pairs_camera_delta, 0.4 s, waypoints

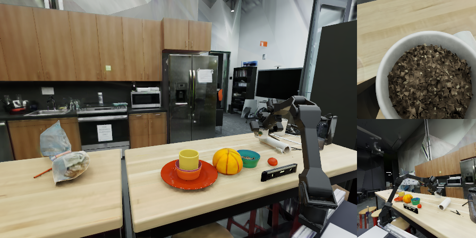R 521 84 1095, -4 56 83, 100 0 5, 75. Camera 444, 0 -97 -24

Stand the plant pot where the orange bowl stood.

position x=-171 y=+28 z=+48 rotation rx=-0.2 ry=-16.3 rz=-3.9 grip=-14
